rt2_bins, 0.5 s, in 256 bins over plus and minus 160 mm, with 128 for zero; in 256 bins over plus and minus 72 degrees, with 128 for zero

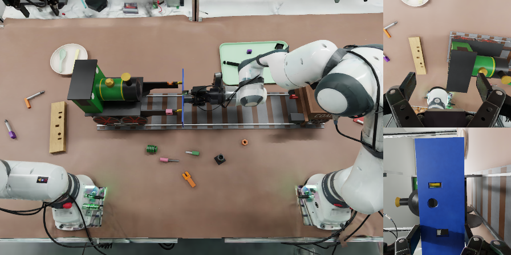R 388 62 146, -1 100 -1, 0 -1 -100, 64. L 498 496 494, -3 3 -100, 11 -99 -3, 85. Camera -92 21 1039, 35 1 -94, 0 -100 -1

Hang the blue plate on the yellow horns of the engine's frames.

0 128 128 128 128 128 128 185 128 128 128 128 128 128 0
